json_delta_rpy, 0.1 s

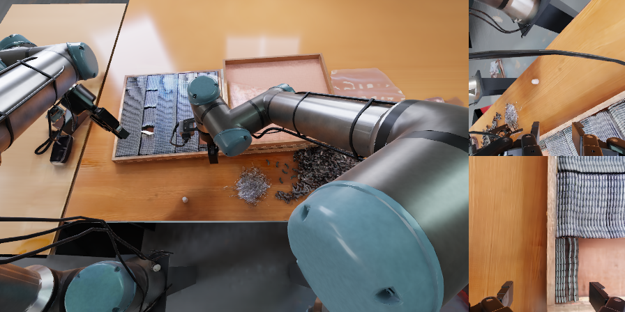R 413 98 44, 0 0 -100, 100 5 0, 87. L 408 364 167, -37 -60 -71, 37 61 -70, 42. Camera 48 24 787, 42 1 -91, -1 -100 -2

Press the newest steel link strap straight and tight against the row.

{"right": {"position": {"x": 0.0, "y": -0.2, "z": 7.0}, "grip": 1.00}}
